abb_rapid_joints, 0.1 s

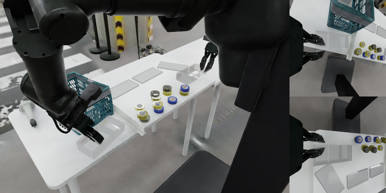R joints 105 -124 -37 -38 -49 -46 39, 332 -476 50, 2 41 -91, 100 -3 0, 21. L joints 36 104 -12 -99 35 -10 -23, 258 404 90, 9 -39 -91, -97 -23 0, 23. Camera -291 667 709, 59 -56 -58, -69 -72 0
T_ROB_R: MoveAbsJ [104.6,-123.6,-37.1,-38.5,-49.2,-46.2,39.3], vmax, fine, tool0;
T_ROB_R: g_MoveTo 20.9;
T_ROB_L: MoveAbsJ [36.4,104.1,-12.4,-98.6,34.8,-10.1,-23.4], vmax, fine, tool0;
T_ROB_L: g_MoveTo 22.8;

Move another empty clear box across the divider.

T_ROB_R: MoveAbsJ [104.1,-123.3,-36.7,-39.0,-48.7,-45.8,39.3], vmax, fine, tool0;
T_ROB_R: g_MoveTo 22.3;
T_ROB_L: g_MoveTo 23.6;
